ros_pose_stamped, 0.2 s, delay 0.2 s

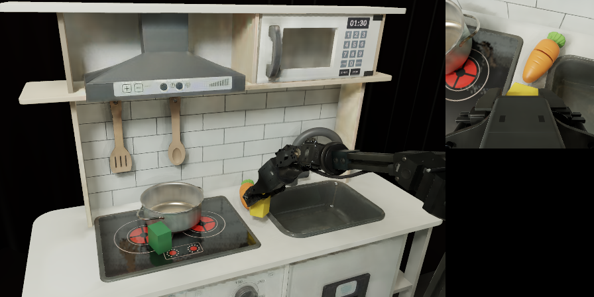R 348 8 61, 64 14 -76, 20 -98 -1, 38. Camera -196 331 418, 84 -38 -38, -40 -92 2
pose: {position: {x: 0.3483, y: 0.0075, z: 0.0606}, orientation: {x: -0.933, y: -0.095, z: -0.345, w: 0.038}}
gripper: {position: 0.0382}

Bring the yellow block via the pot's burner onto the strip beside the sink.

pose: {position: {x: 0.3479, y: 0.0038, z: 0.0412}, orientation: {x: -0.937, y: -0.090, z: -0.336, w: 0.040}}
gripper: {position: 0.0256}
